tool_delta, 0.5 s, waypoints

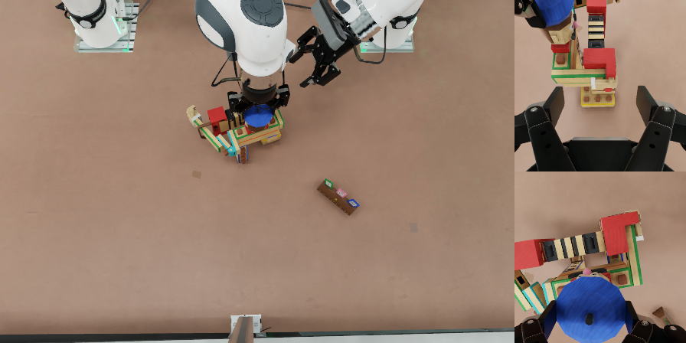R 13 778 417, -1 100 1, 99 1 15, 74. L 117 770 532, -67 70 -23, -33 -1 94, 76. Camera 1050, 1 95 32, 100 -2 0

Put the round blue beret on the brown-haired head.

R501497500501499500459 L504499502501501502499
